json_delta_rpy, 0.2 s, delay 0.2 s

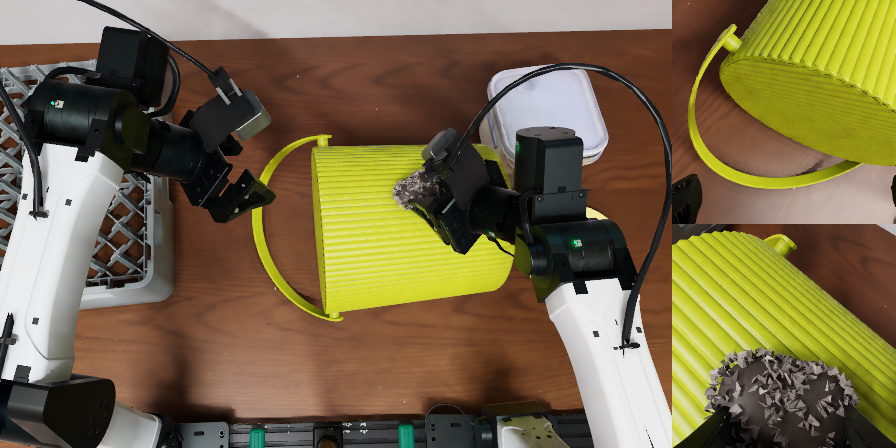R 315 -139 259, 49 57 -66, 74 -68 -4, 44. L 337 86 290, 11 -61 -79, -84 -48 25, 91. Camera 66 -15 885, 32 -1 -95, -3 -100 0

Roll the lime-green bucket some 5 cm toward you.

{"right": {"position": {"x": -1.5, "y": 29.6, "z": 2.8}, "rotation": {"roll": -0.3, "pitch": -0.5, "yaw": 2.6}, "grip": 0.41}, "left": {"position": {"x": 0.2, "y": 0.3, "z": -0.3}, "rotation": {"roll": 0.1, "pitch": 0.0, "yaw": 0.0}}}
